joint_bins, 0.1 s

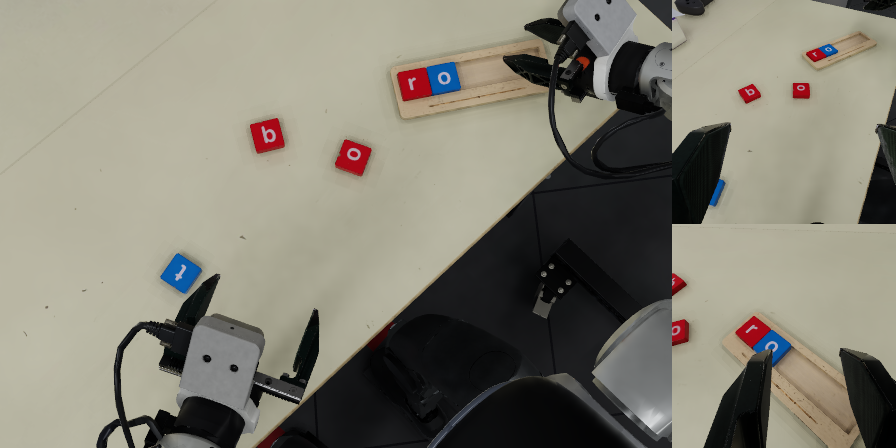R joints 10 -49 -42 -13 36 52 42, 262 -337 104, 83 21 -52, 19 -98 -8, 39. L joints -36 47 4 -47 -85 76 2, 240 27 178, 42 -80 -43, -89 -46 -2, 84. Camera 139 37 845, 16 -15 -98, -69 -73 0

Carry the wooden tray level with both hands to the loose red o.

128 131 127 125 128 132 121 97 119 121 115 133 124 128 142 255
